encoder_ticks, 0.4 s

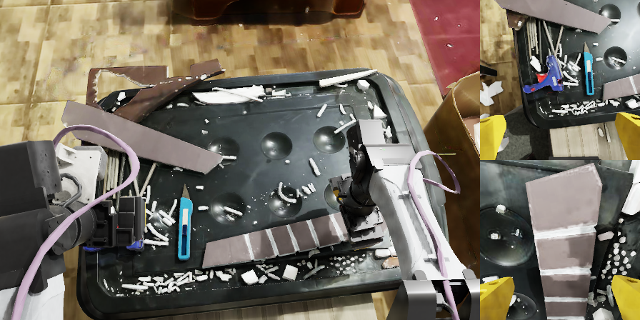R joints 2 107 85 -69 0 79, 345 -179 57, -1 0 -100, -97 -24 1, 83. L joints 14 78 98 -84 7 11, 274 241 265, 45 -1 -89, 1 -100 2, 94. Camera 71 17 866, 44 2 -90, 2 -100 -2
2073,3269,3019,1267,2046,2942,83,2203,2934,3161,1092,2128,2174,94

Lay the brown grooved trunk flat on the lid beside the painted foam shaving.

2072,3268,2977,1310,2046,2940,82,2203,2934,3161,1092,2128,2174,94
